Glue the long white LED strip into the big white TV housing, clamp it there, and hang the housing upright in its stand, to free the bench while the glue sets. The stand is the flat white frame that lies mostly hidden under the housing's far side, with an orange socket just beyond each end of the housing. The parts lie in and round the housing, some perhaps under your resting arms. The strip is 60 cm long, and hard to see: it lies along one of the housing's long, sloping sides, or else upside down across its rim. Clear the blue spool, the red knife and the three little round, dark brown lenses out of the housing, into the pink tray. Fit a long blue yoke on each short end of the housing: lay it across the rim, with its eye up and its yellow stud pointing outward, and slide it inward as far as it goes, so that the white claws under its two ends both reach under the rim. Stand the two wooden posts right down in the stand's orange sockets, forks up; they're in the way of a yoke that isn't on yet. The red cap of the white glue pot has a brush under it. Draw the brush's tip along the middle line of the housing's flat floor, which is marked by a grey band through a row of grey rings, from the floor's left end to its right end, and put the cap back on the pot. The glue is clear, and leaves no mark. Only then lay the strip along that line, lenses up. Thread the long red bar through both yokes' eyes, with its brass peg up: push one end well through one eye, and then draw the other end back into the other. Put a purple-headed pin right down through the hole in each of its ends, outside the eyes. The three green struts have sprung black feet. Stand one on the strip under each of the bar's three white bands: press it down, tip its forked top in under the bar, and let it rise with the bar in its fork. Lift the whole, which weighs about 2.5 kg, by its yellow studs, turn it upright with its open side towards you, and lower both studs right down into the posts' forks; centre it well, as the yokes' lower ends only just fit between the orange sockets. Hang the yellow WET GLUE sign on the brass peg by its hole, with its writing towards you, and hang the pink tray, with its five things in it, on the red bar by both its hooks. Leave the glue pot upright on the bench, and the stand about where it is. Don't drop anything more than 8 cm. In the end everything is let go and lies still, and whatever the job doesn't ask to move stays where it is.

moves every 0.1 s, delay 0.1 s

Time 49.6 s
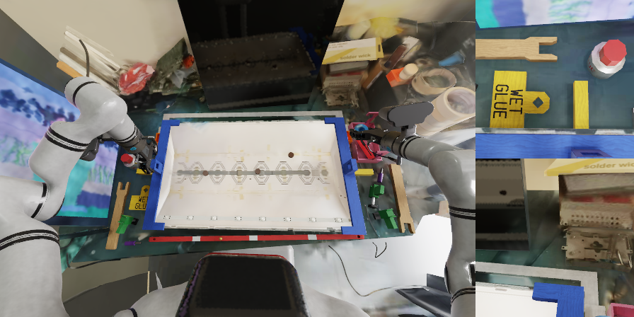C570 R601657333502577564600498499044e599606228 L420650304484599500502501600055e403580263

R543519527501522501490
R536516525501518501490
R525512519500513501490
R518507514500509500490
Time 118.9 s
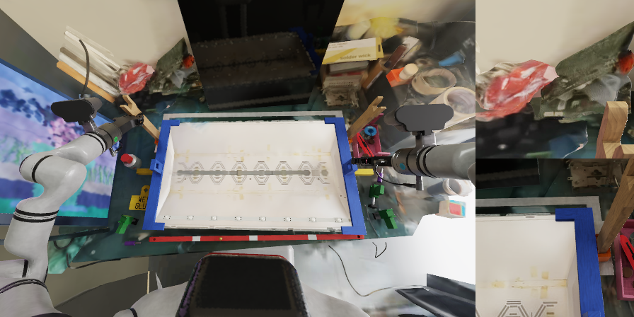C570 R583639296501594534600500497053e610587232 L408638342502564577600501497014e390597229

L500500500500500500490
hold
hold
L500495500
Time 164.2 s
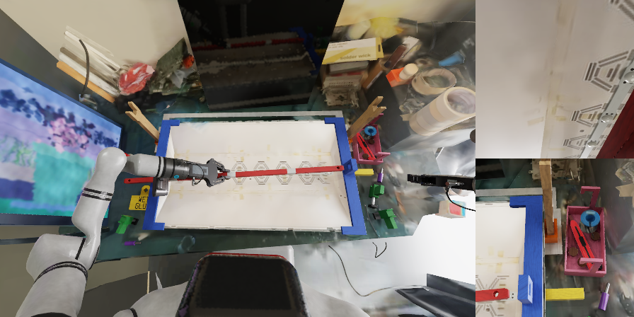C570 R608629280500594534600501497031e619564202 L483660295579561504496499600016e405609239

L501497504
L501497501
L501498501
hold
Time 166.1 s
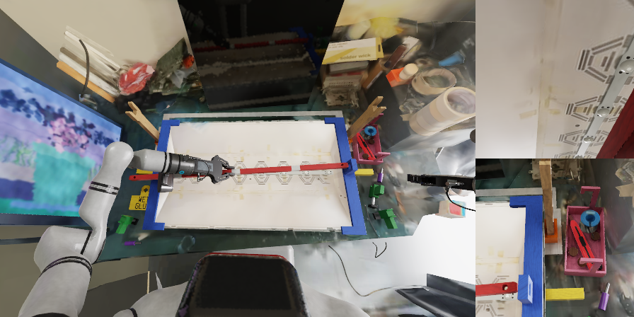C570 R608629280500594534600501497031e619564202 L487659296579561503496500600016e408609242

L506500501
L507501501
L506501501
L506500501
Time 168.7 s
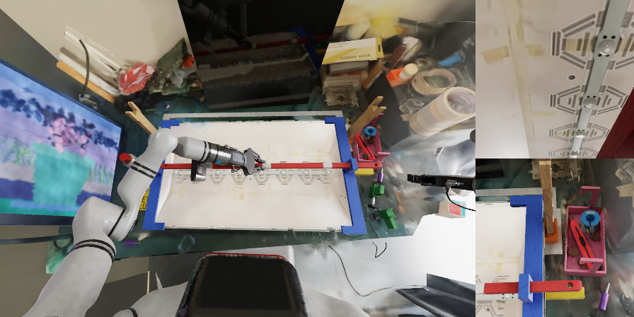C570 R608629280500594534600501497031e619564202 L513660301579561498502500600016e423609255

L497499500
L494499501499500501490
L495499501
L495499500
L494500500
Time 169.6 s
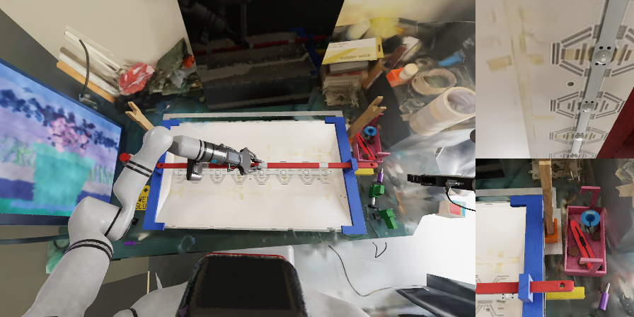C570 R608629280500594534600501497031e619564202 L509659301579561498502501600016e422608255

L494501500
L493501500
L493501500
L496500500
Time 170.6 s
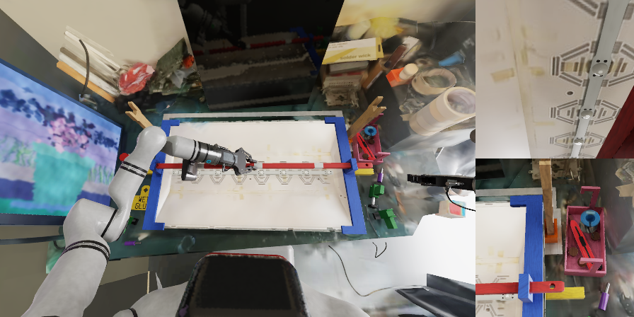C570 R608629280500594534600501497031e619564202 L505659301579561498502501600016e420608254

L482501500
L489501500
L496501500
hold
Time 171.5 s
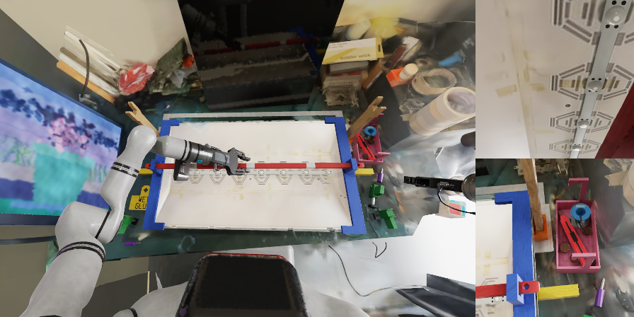C570 R612640280505594532599500484031e618569202 L500659302579561498502501600039e416607253

R509553503499515501500 L488492500
R509547503499514501500 L476482500
R506535503500510500500 L467475495503504501509
R504526502500508500500 L465473489505508501509
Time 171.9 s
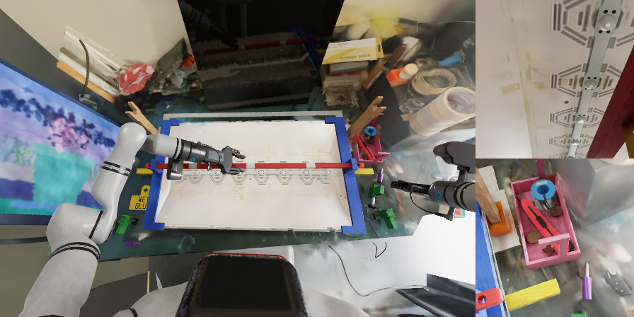C570 R615658280510595529594500466031e616579204 L494654301579561497503500600041e413605253

R501512503500504501500 L464472478510517502506
R499504502 L464473469514523503500
L462483465516526503500
L460493464517527503500
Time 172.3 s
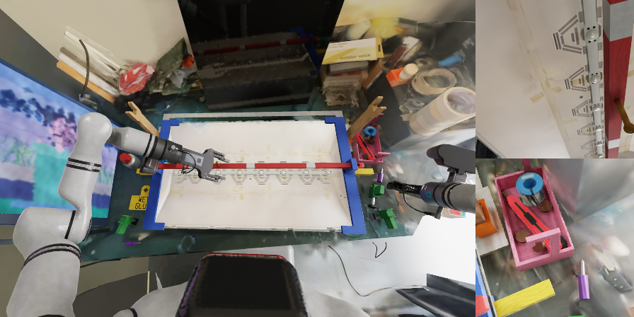C570 R616663280511595528592500461031e615583205 L480643292576563487529484594048e404599252

L459499463516527503500
L460500464516527503500
L460501464516527503500
L460501464516527503500
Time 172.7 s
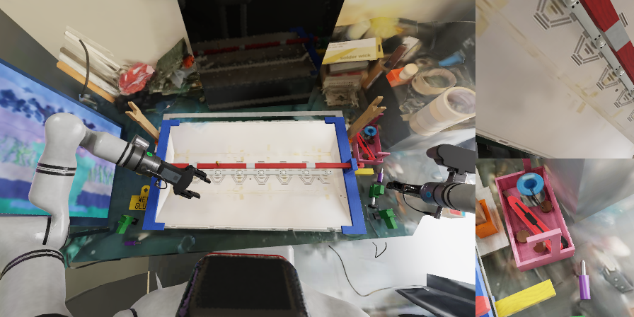C570 R616663281511595528592501461031e615583205 L462642275565571474567462563048e396594246

L459502464516527503500
L459502465516527503500
L458502466516526503500
L457501467516526503500
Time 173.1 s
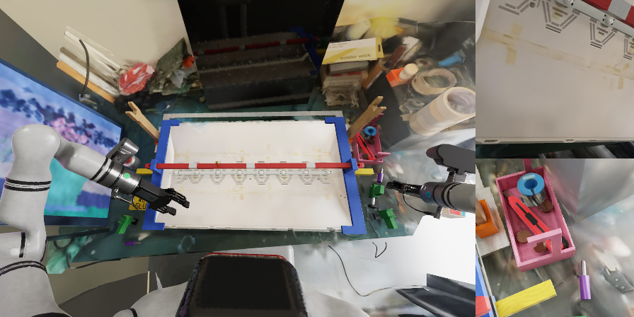C570 R616663281511595528592501461031e615583205 L448642263553579470585453526048e390591240

L454502472516526503500e478475470
L451502477516527503500e478470468
L448501480516526504500
L450500480516525504500
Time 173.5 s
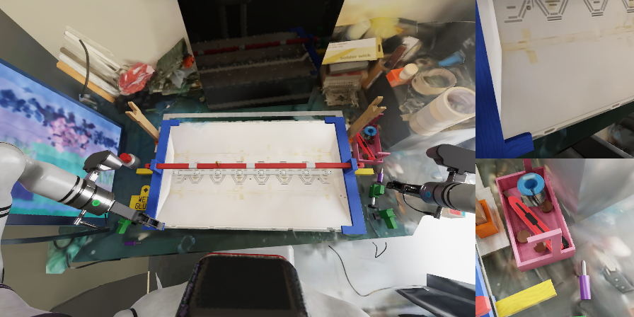C570 R616663281511595528592501461031e615583205 L428642252537589473585456472048e382582225

L450501479516525504500
L449502478515526503500e493476452
L449502478515526503500e497475449
L449501479516524504500
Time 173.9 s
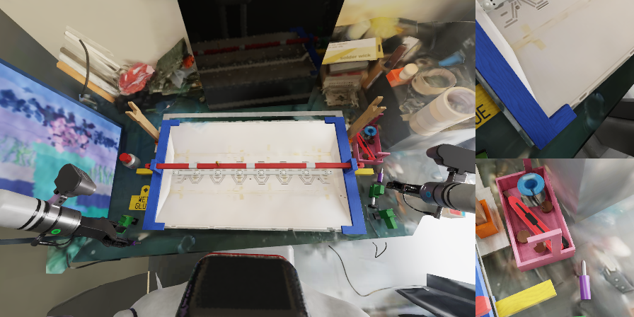C570 R616663281511595528592501461031e615583205 L408642245526595484566471430048e380576208

L451508478515524504500
L453516478515524503500
L460525482513519501500
L467531485510515501500
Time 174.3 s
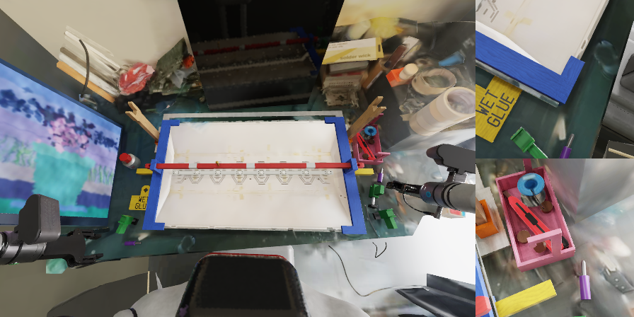C570 R616663281511595528592501461031e615583205 L389648238519598498535492407048e383575191

L477526490507510501500
L484520493505507500500
L492511496503504500500
L498504498
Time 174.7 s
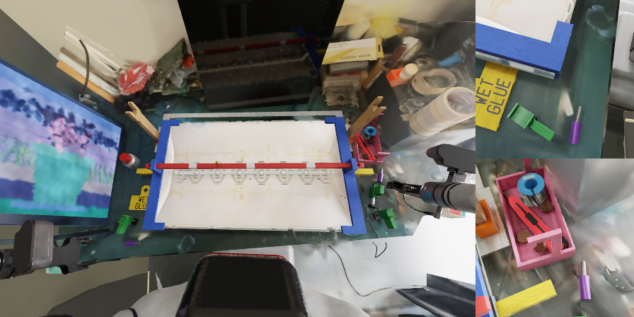C570 R616663281511595528592501461031e615583205 L381655235518598504524499403048e387579185

hold
hold
hold
R505508512
R510517523
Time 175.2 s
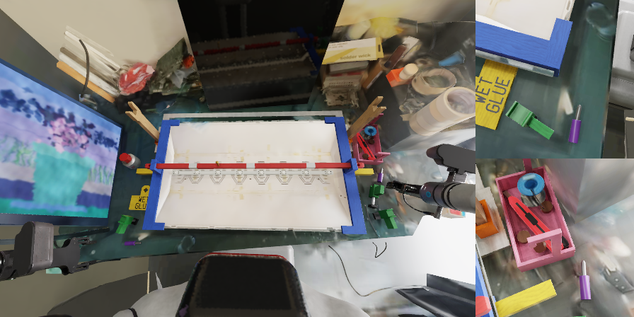C570 R617663281511595528592501461031e615584206 L381655235518598504523500403048e387580185

R508529525
R505537521
R502537514
R501532510
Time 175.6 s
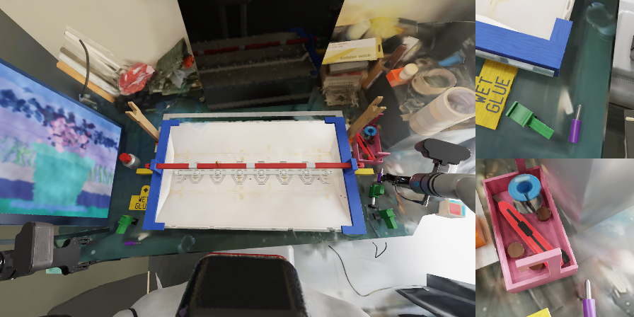C570 R621677290511595528592501461031e612591214 L381656235518598504523500403048e387580185

R501527508
R501523507
R500512504501500500469
R499504501500500500469
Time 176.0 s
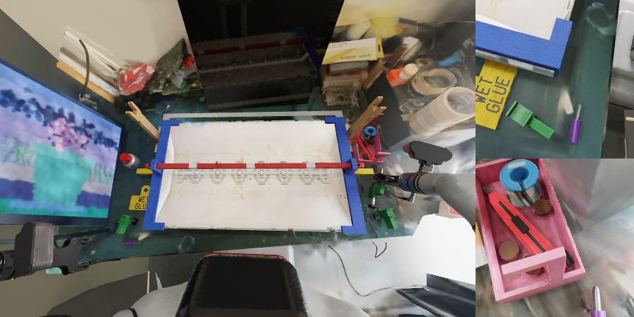C570 R621686293511595529592501461020e610595217 L381656235518598504523500403048e387580185

R500501499500500499480
R501500499500500499488
R500501498500499500488
R500500499499500500488
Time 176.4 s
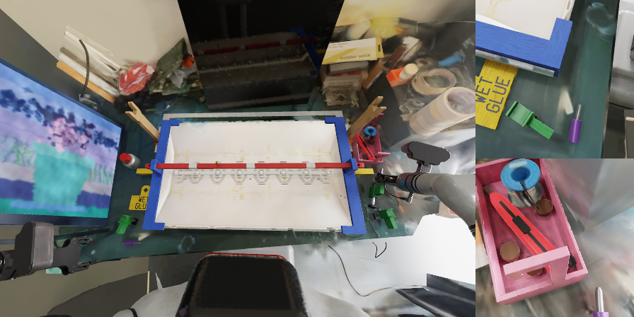C570 R621686293512595529592501461013e609596217 L381656235518598504523500403048e387580185

hold
hold
R501501498
R502501498
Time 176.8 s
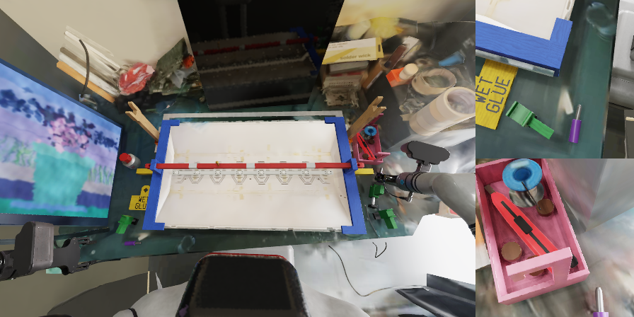C570 R621686293511595529592501461013e610595217 L381656235518598504523500403048e387580185

R501500499
R501500498
R501486499 L504512501
R501471499 L507524502
R501454503502506506490 L511535503
R501446503502512513490 L513542504
R502438505502517519490 L513540504
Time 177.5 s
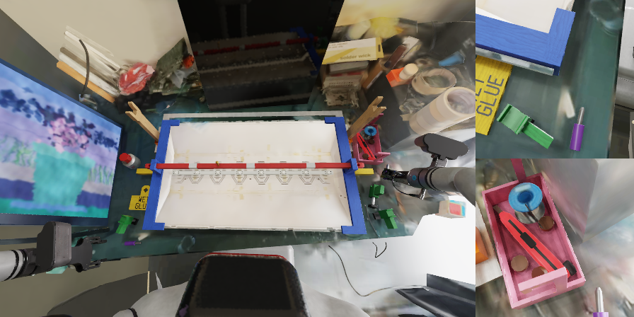C570 R620673294506595529589508456013e613590217 L384666235518598504524499403048e389585185

R501435506502521522490 L511534505
R500435508502522523490 L508529504
R498438507502521522490 L507526503
R497455507502520521490 L505522503
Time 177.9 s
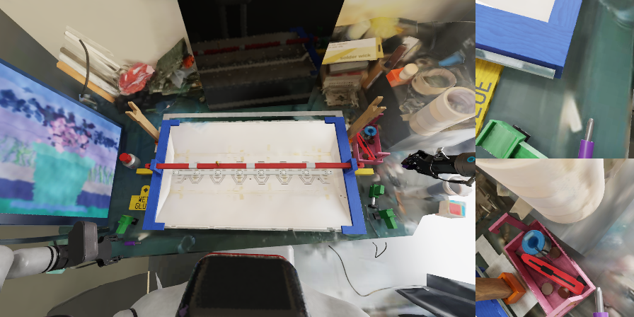C570 R620647297486593534565534433013e616579219 L388680236518598504524500403048e393593185

R496471506502519521490 L504518503
R495488504502520523490 L502510502500500500460
R494496506503521524490 L501503501500500500460
R492502504502523524490 L500500501500500500465
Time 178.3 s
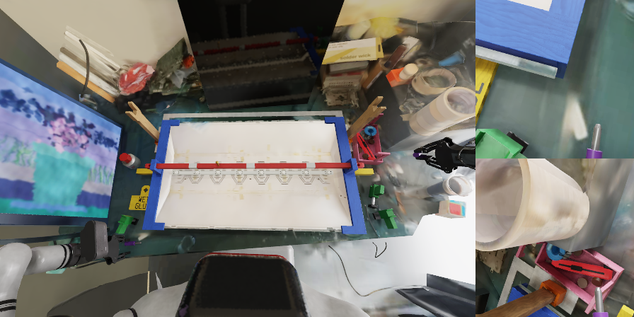C570 R618636300468584544530553420013e617577219 L389686237518598504524500403026e395596186

R492501504502523524490 L500500501500500499484
R489501502503522524490e492528482 L500500501500500499487
R485501501503522525490e489532476 L500499500500500500487
R480503499502521524490 L500499500500500500487
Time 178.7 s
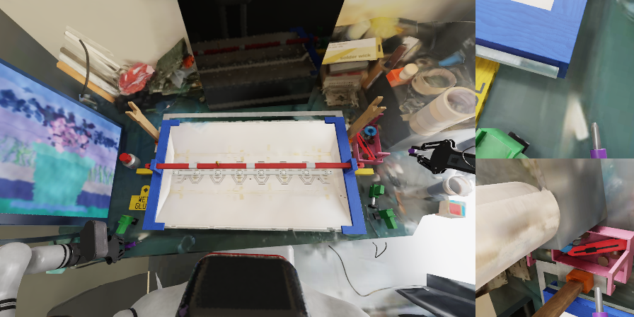C570 R614636302459569559483558420013e614586213 L389686237519598504524500403014e395596186

R480502498502522524490
R480502497503522524490
R480503497503522524490
R477505497503523524490
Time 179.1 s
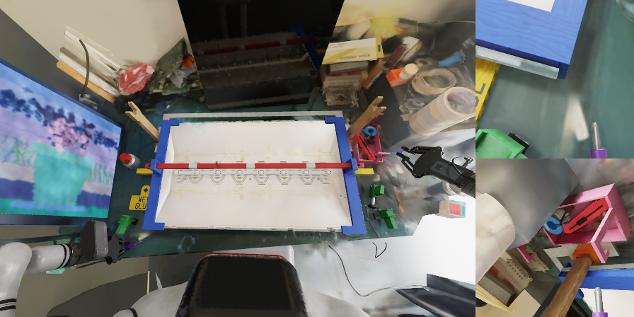C570 R605636302460550577436545437013e604600198 L389686237519598504524500403014e395596186

R476506496503523524490
R477509495503522524490
R477510496503522524490
R479508496502520521490
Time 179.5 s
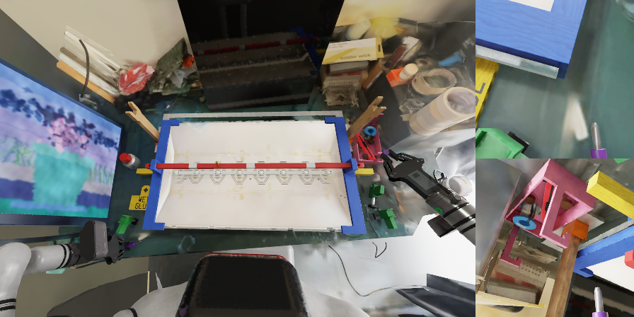C570 R596638301472534590409519464013e586612186 L389686237519598504524500403014e395596186

R482507497502517517490
R489505498502513512490
R491504498501509510490
R496501499501505505490e491498492
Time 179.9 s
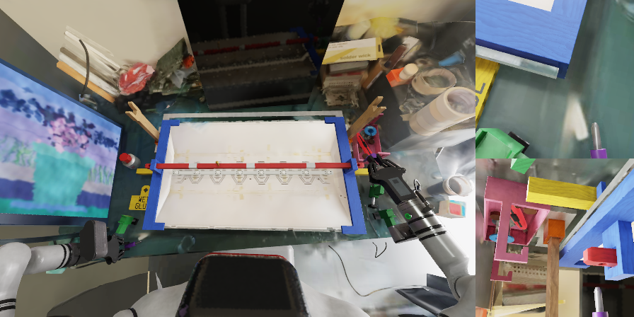C570 R590640300483528594402501482013e571617181 L389686237519598504524500403014e395596186

Re500496494
R502499499
hold
hold
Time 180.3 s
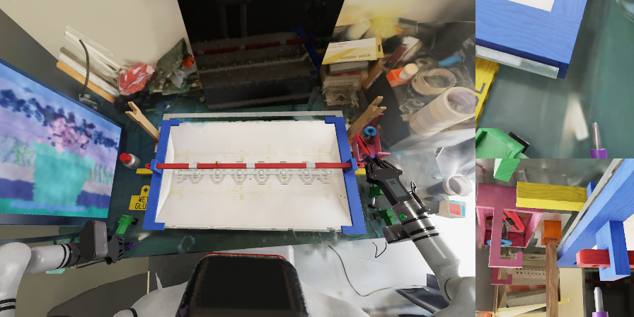C570 R590641300484527595401500483013e570616179 L389686237519598504524500403014e395596186

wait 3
R500503499499500500490
R500506499497500499490
R501506500
R501506500e510494495
R500508499498500500490e511493494
R502507498
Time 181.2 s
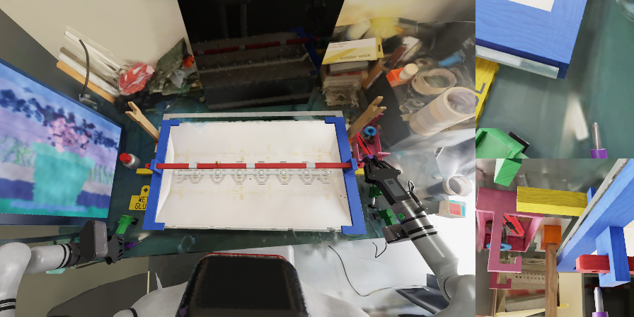C570 R589643300484530594401501483013e571615178 L389686237519598504524500403014e395596186

R502506499498500499490
R500507500
R500506500
R500506500e505497498
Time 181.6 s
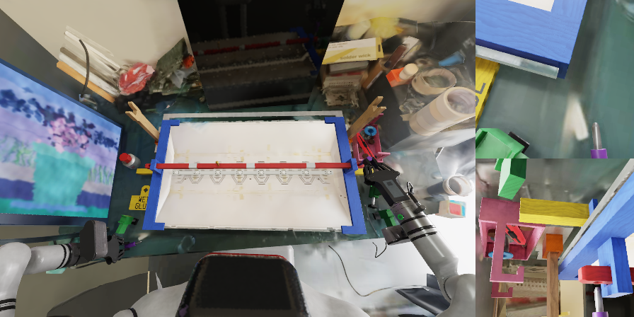C570 R590645299484532593401501483013e573614178 L389686237519598504524500403014e395596186

R499507501e505497498
R502507499
R501506499
R500508500
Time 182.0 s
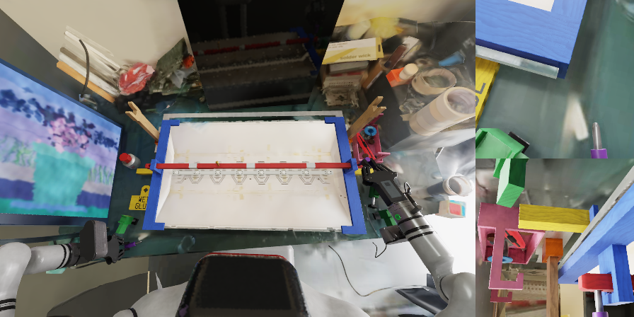C570 R590647299484532593401501483013e574614177 L389686237519598504524500403014e395596186

R500507500
R500506500
R499506500e504498499
R500505501e506497498
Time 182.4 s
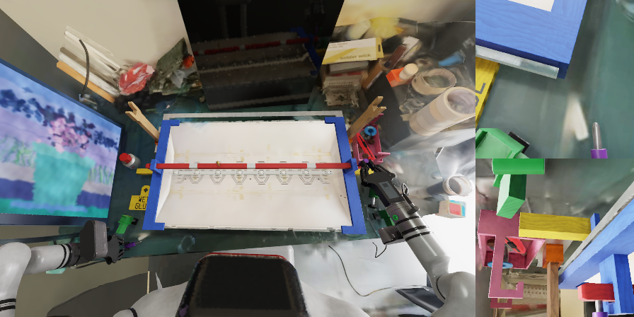C570 R590650299484532593401501483013e573614178 L389686237519598504524500403014e395596186

R501506500
R501508500
R500506500
R499503500
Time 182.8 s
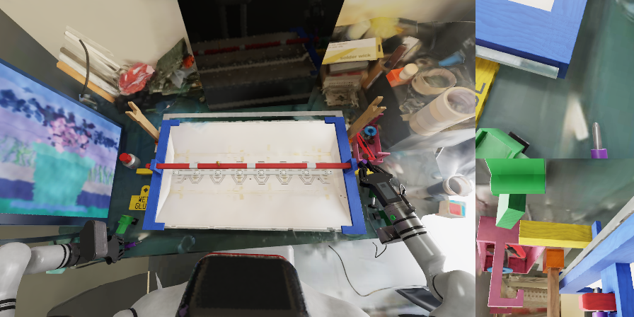C570 R590652299484532593401501483013e574614178 L389686237519598504524500403014e395596186

hold
hold
hold
R499501500500500500514 L500486500
R500501500500500500510 L500471500
